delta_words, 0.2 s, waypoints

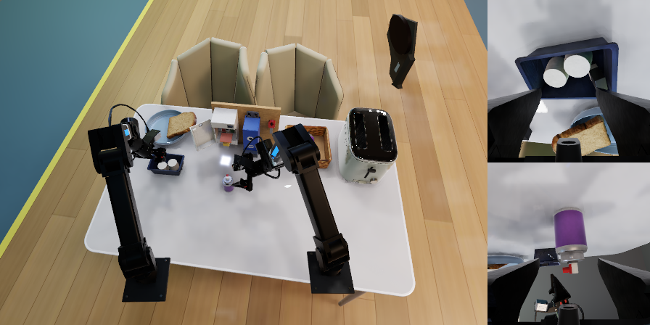R -60 1020 575, -80 60 1, -8 -9 -99, 73. L -387 999 658, 25 95 19, -92 17 34, 64. Camera 1101, -2 84 53, 100 3 0

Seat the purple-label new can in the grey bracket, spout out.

R left 3 up 8 near 1 tipnear 3 cw 4 tipright 9 open 1 L open 1
